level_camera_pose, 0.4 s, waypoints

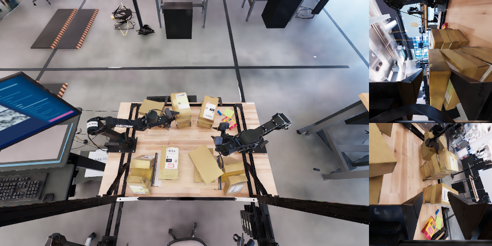R 175 793 309, -55 57 61, 9 -68 73, 51. L -58 825 452, 88 20 42, -21 98 -4, 51. Camera 1051, -1 90 43, 100 1 0
R544698327445557561509432573051 L486706363588520542479598496051

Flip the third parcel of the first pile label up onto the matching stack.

R543690294425559531478434572017 L488706363578548540451587490060
